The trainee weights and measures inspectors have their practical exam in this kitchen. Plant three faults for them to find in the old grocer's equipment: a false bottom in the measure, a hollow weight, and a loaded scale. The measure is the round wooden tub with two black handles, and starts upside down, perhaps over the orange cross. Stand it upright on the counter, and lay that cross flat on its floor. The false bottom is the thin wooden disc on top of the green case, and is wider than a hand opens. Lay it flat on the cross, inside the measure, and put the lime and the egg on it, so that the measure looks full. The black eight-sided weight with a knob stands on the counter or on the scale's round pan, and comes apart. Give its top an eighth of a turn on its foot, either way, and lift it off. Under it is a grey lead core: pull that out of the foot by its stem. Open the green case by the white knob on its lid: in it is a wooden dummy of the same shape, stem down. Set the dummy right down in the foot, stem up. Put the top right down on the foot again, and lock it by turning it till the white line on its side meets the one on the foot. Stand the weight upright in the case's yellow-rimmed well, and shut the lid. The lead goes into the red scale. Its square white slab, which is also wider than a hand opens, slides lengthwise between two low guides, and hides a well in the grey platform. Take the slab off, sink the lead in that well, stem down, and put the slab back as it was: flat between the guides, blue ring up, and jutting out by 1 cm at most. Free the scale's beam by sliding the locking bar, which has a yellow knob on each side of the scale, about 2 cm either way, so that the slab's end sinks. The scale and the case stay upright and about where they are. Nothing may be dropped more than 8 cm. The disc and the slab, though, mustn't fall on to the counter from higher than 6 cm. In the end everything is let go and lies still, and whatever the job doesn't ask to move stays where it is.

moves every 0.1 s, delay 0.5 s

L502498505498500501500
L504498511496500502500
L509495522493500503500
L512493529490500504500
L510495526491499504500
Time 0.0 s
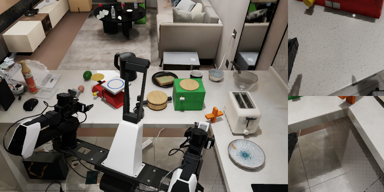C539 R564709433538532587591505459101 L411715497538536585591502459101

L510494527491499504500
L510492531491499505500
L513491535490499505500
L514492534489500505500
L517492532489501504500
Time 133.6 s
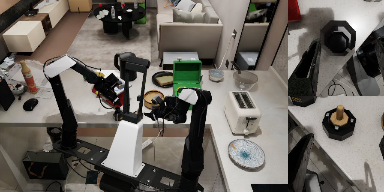C539 R501726490435542563570499572067 L457722502540586531560500420054

hold
hold
L498504499
L498508499
L497519499
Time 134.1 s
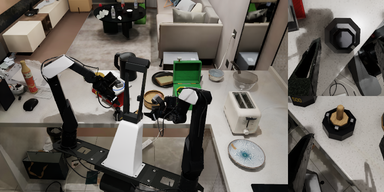C539 R501726490435542563570499572067 L455721503540586530559501420054

L496527499499500499500
L497531500
L501529503
L503522504
L503515503
L502508502
L501504501
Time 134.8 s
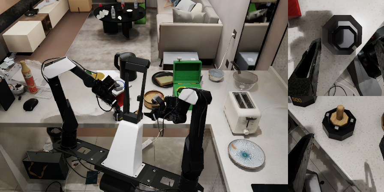C539 R501726490435542563570499572067 L454730503542586530559499419054

L500501501500500500460
L501501501500500500460
L501501501500500500460
L501501501500500500471
L501500500500500500471
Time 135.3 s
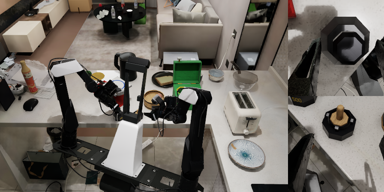C539 R501726490435542563570499572067 L455736504541586529559499419054

L500500500500500500471
L500494500
L500488500
L506474500
L514461501501500497490
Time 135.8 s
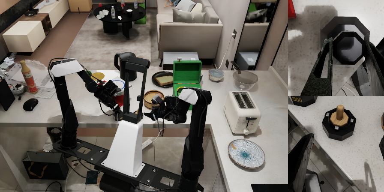C539 R501726490435542563570499572067 L455736504542586529559499419030

L534455503503502493490
L545458502503503493490
L547468501502503494490
L542478500502503496490
L536483500502502498490
L533492500501501498490
